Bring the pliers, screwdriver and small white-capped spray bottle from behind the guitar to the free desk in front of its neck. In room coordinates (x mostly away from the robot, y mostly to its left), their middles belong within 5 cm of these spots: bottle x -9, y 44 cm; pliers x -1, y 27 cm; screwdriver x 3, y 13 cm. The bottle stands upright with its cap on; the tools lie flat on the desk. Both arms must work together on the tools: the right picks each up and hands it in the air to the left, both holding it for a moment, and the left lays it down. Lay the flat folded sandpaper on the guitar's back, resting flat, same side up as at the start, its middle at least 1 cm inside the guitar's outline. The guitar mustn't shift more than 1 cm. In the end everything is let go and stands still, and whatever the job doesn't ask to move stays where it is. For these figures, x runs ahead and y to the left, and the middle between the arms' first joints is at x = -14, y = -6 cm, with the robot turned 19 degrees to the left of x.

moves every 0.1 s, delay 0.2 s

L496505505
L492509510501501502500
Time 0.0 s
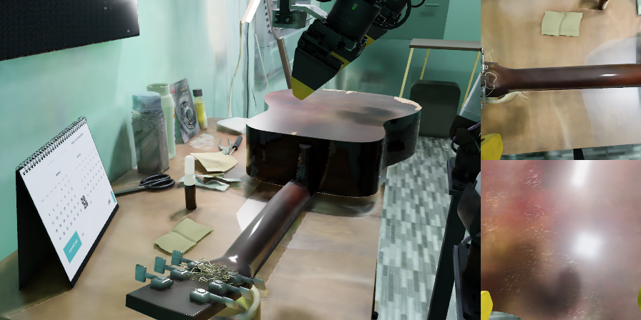C522 R578529535455587519538499593094 L523533409458589518538500592094

L481521522502502504500
L471530533503502506500
L460535542504502510500
L452537547506501512500
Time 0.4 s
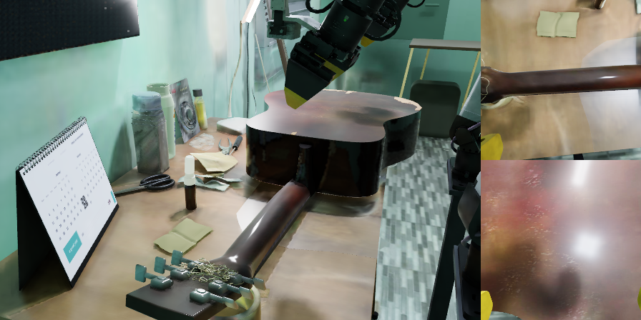C522 R578529535455587519538499593094 L520540415459589519542500591094

L446538549507500514500
L443537550507500515500
L442535550508500516500
L441534550508500516500
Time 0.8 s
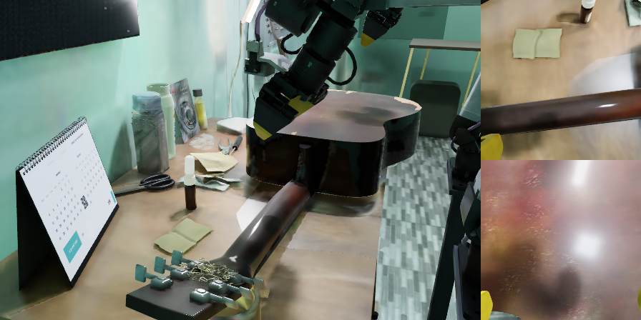C522 R578529535455587519538499593094 L509557429455586524546499589094

L441534549508500516495
L442534549508501516495
L445533545508501515495
L448531541507501513500
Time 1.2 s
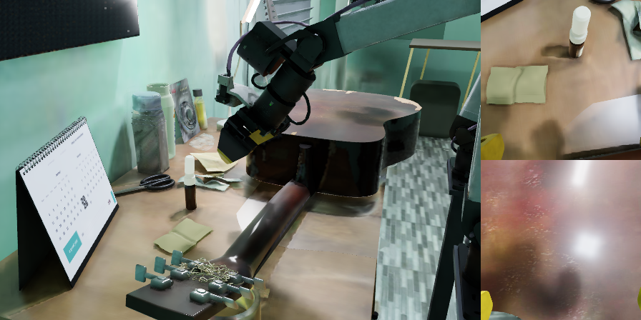C522 R578529535455587519538499593094 L494573444448580529548500587090

L458521531506500510500
L466509524505499509500
L475492517505499509500
L481483513504499508500
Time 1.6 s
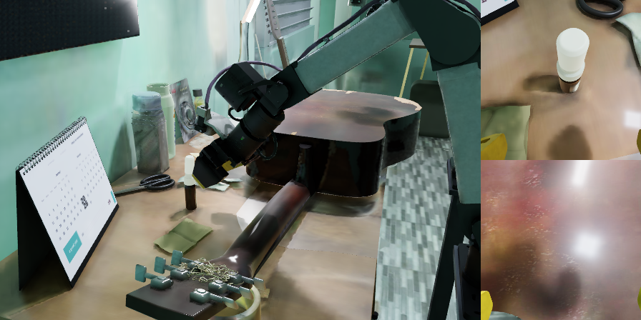C522 R578529535455587519538499593094 L484587452445577532550500587088

L487485509503499506500
L490489507502499504500
L493492506502499503500
L493493506502499503500
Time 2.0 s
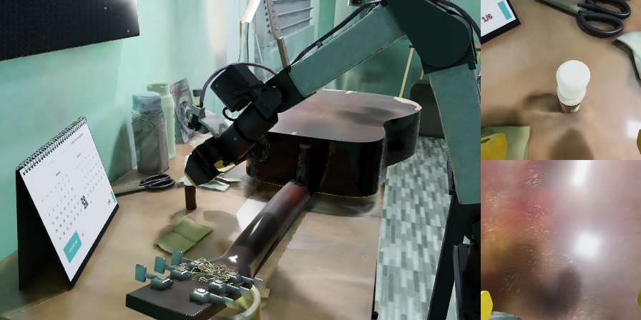C522 R578529535455587519538499593094 L481585454441574533550501587088

L494494505
L496497503
L498500501
hold
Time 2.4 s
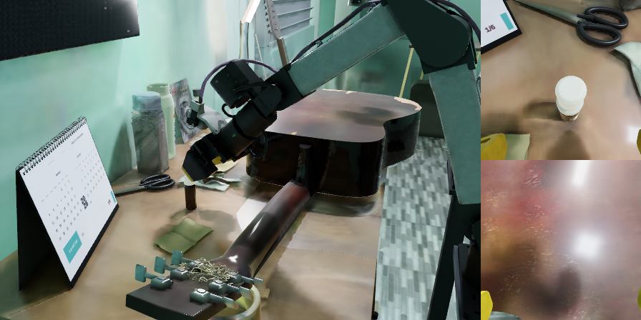C522 R578529535455587519538499593094 L479583456439571534549500587088

hold
hold
hold
hold
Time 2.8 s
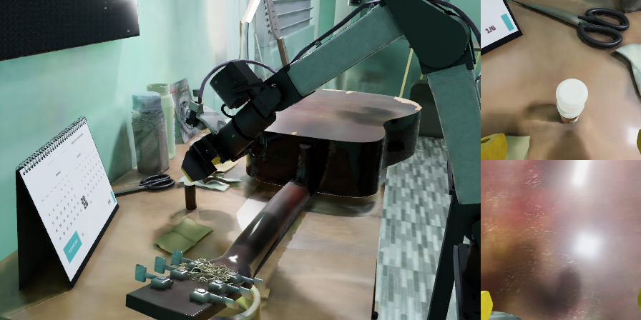C522 R578529535455587519538499593094 L479583456439572534549500587088

L498503501
L495507503
L489516507
L485523509
L484524510500500499495
L485521509500500500495
L489512507501500501492
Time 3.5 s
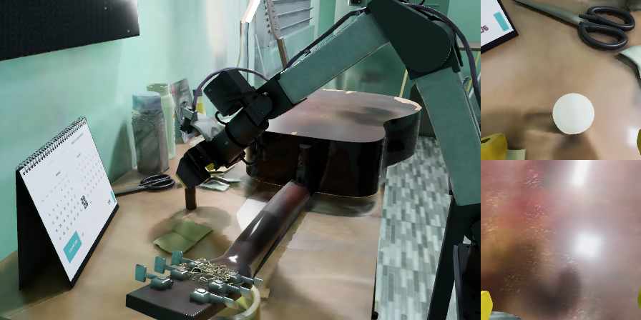C522 R578529535455587519538499593094 L475590458440572533549500587086

L492505505501500501492
L496501503501500501492
L497499502501500501492
L499500501500500500492
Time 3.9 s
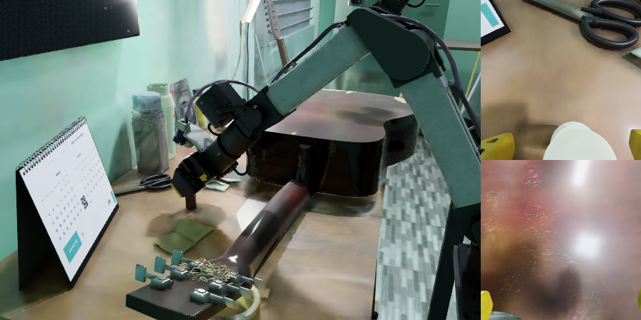C522 R578529535455587519538499593094 L472594460439572534549500587075

L500501500500500500492
L500502500500500500492
L501503500500500499492
L501503500499500499492
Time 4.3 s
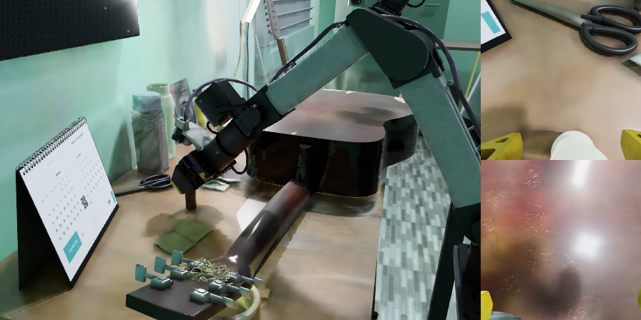C522 R578529535455587519538499593094 L471593460439571534549500587064

L501503499499500499492
L501502499499500499492
L501501499500500500492
L501500499500500500492
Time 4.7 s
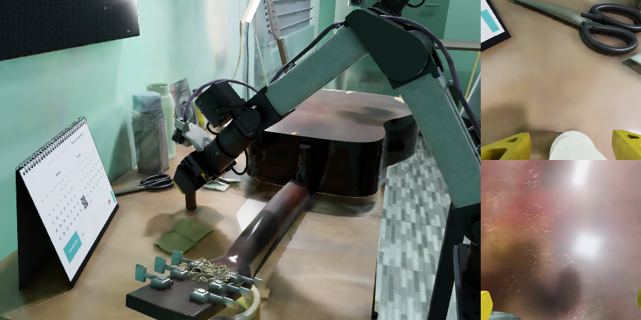C522 R578529535455587519538499593094 L471594460439572534549500587052

L501500499500501500492
L501500499500500500492
L501500499500500500492
L501500499500500500492
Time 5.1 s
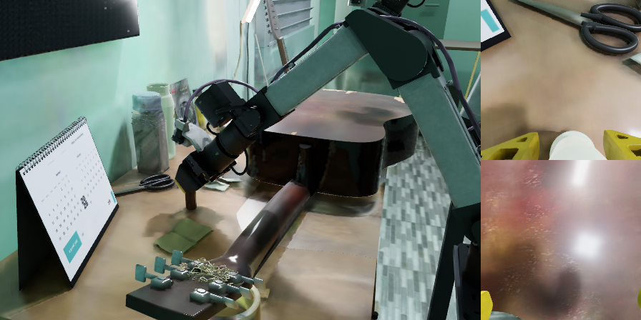C522 R578529535455587519538499593094 L471594460439572534549500587040

L501500499500500500492
L501500499500500500492
L501500500500500500492
L501500499500500500492
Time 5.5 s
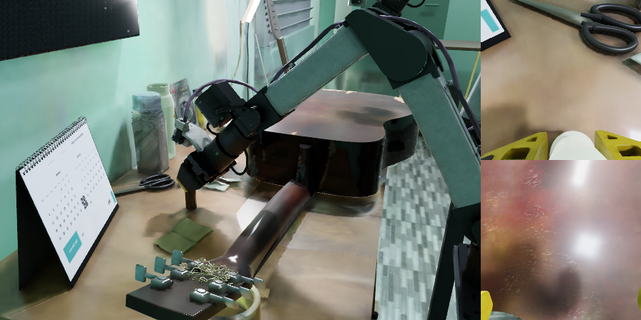C522 R578529535455587519538499593094 L471594460439572534549500587029

L501500499500500500492
L501500500500500500492
L501500500500501500495
L501500499500500500495
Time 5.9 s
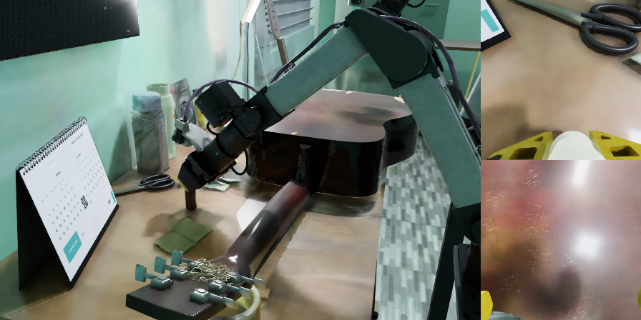C522 R578529535455587519538499593094 L471594460439572534549500587024

L501500500500500500506
hold
hold
hold
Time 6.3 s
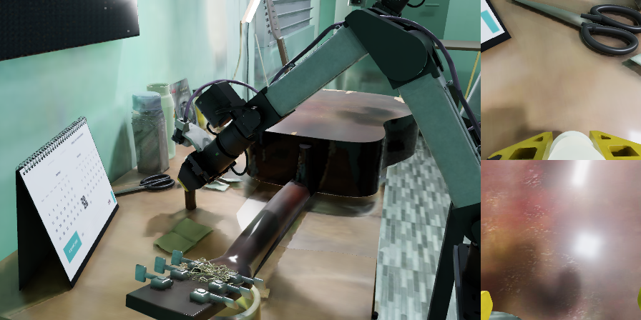C522 R578529535455587519538499593094 L471594460439571534549500587024

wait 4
L502492498
L503484497
L507463488499498499500
L509442480500496500500
L514425466501491503500
L516418455502485506500
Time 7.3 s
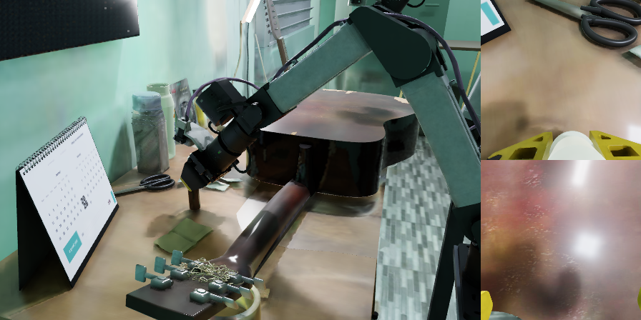C522 R578529535455587519538499593094 L475590458442575532549500587024

L521431438501479505500
L525449427500476503500
L530467421500474501500
L532475419500474501500
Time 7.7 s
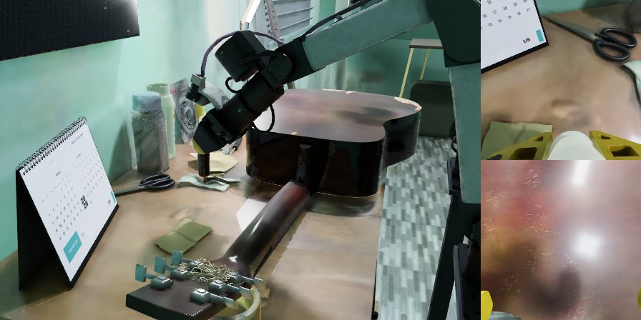C522 R578529535455587519538499593094 L482566444433570525536501593024

L532480419500474502500
L532481419500474504500
L532487419500475504500
L532492419500475504500
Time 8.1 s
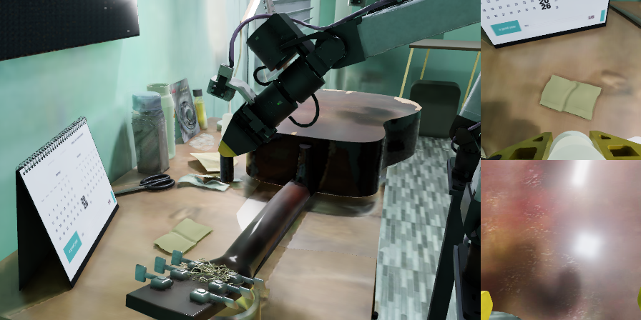C522 R578529535455587519538499593094 L494561418429570507511502599024

L532500420500475504500
L532505423500476504500
L532513426500477505500
L530517428500478506500
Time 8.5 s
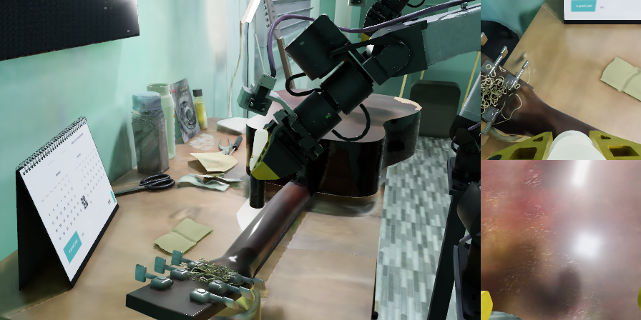C522 R578529535455587519538499593094 L507563392428569488485502599024

L524526435500483506500
L518530443499489507500
L508534458499496508500
L500533470498501509500
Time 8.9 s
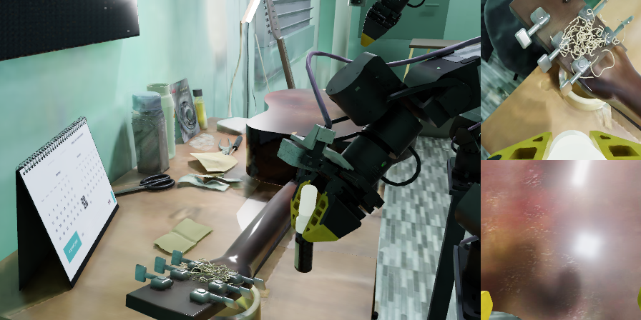C522 R578529535455587519538499593094 L521576368436571470459502591024

L490522483498505509500
L484513490498506508500
L482502494498505507500
L484499496498504506500
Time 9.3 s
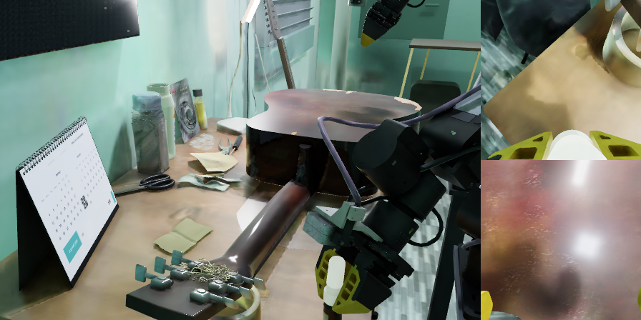C522 R578529535455587519538499593094 L526592362439573470457501590024

L487499496499502504500
L490500496500502502500
L492500497
L495501498
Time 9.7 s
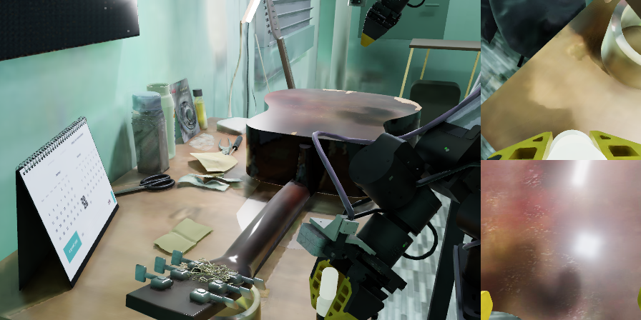C522 R578529535455587519538499593094 L524594361436572471459501591024

L496501498
L497501498
L497501498
L498501498
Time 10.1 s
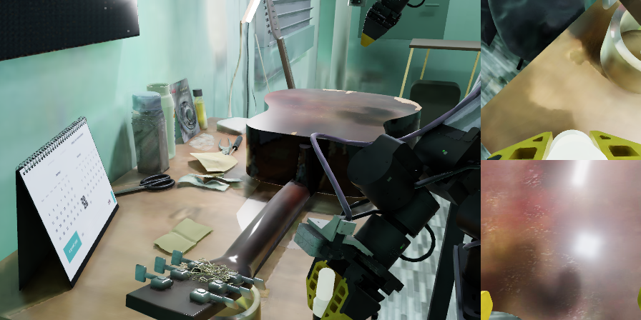C522 R578529535455587519538499593094 L523594361436571471460501592024

L498501498
L498501499
hold
hold
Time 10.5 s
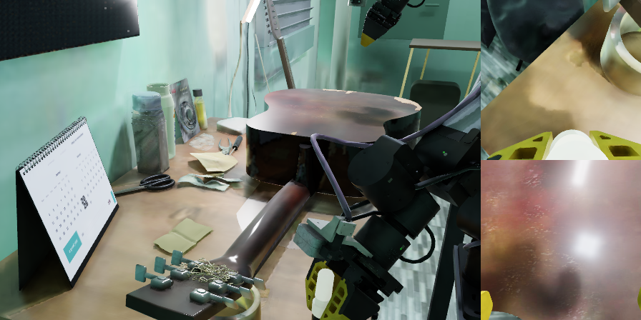C522 R578529535455587519538499593094 L523594361435571472460500592024

hold
hold
L500501500501500499540
L500501500501500498540
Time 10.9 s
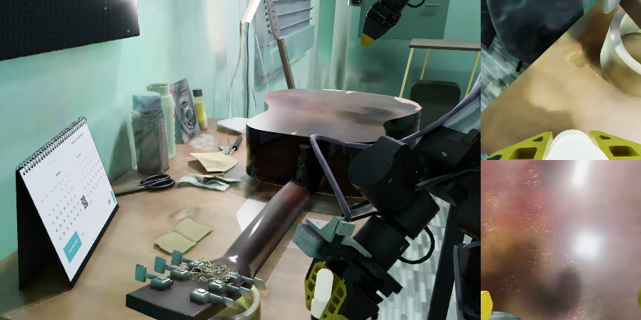C522 R578529535455587519538499593094 L522594361435570472460500592024

L499499500500500499523
L497494499
L495492498
L495492498499500503500
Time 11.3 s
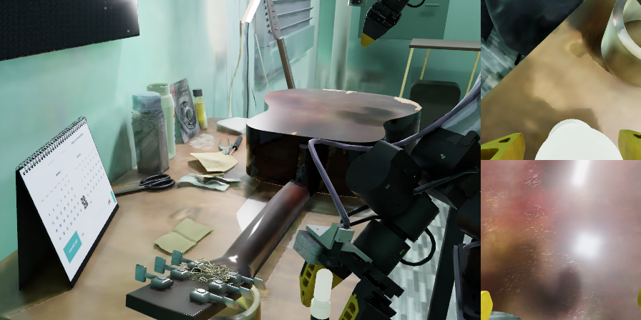C522 R578529535455587519538499593094 L524596362438573473461500592063

L499487499
L503483501
L508466503
L512453505
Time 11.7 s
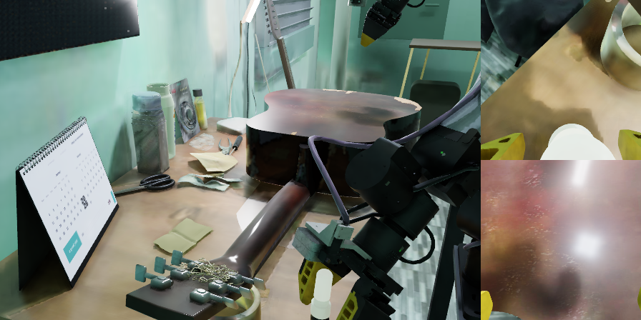C522 R578529535455587519538499593094 L523593361436572472461500592063

L512442508501498497510
L513440511503495492510
L504452522506490484513
L496465531509485478508
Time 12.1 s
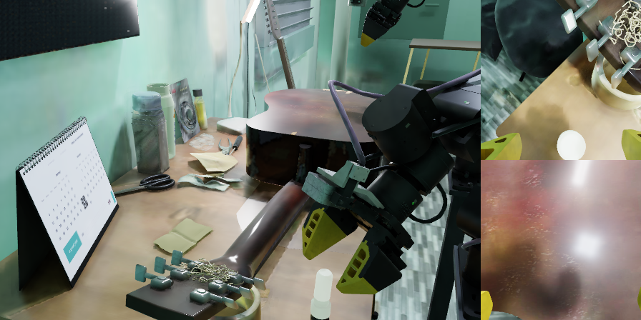C522 R578529535455587519538499593094 L523571362431566470460500592073

R493502501500502500500 L485488542509481475506
R485504501499503501500 L480503544507476474500
R465510504499509502500 L478518546505474475500
R446515507498513503500 L475518544502473479500
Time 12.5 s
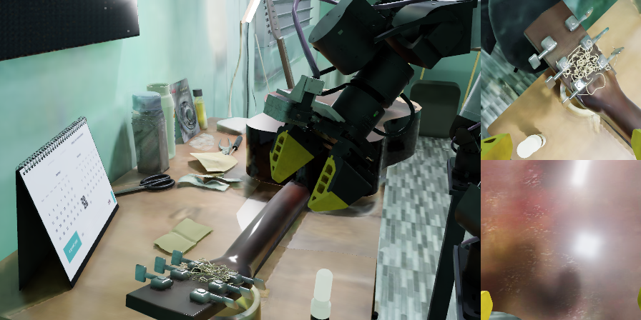C522 R578530535456588519538499592094 L511558378446580474456499590082

R430519511498518505492 L472519542501473483505
R423519515498522507492 L471521543500475485505
R420514517500525510490 L471526544501478488505
R418509517501526513494 L471530545501480489500
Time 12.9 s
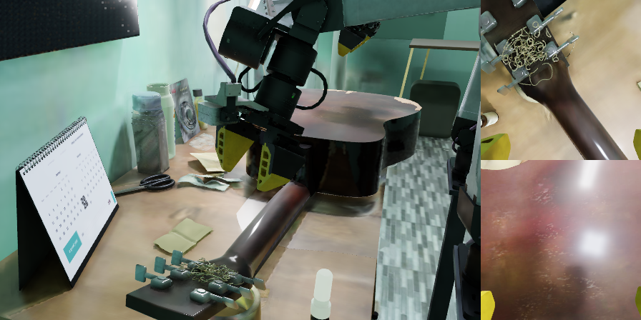C522 R560539534460590518546502589087 L496562396466589471441504581086

R418508517500526514491 L473536544502482491500
R419509517500526515494 L473540544503483493500
R419512517499525515491 L478550542505484494505
R421515515499525515493 L481557541506484494505
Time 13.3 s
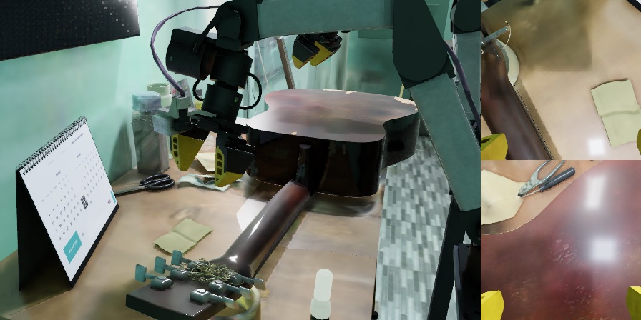C522 R535546537458587526563507578077 L480571413474592472430502571088

R426515514499523515491 L489563533506484494500
R432515513498522514494 L495566526506484493500
R450510512499517511492 L504555514504487493500
R465506510500514509494 L504541508503489495500
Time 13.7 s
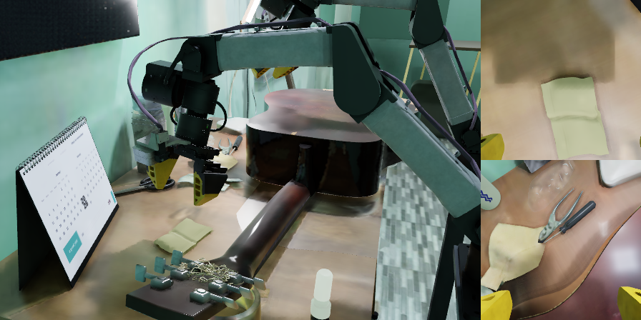C522 R511554539455583532575516564066 L472588425480595476421499562092

R485502508500510506500 L505524504501493497500
R493498506501507504500 L507517502500495497500
R495497505501505503500 L509516500498497496500
R495497504502503503500 L511516498497497495500
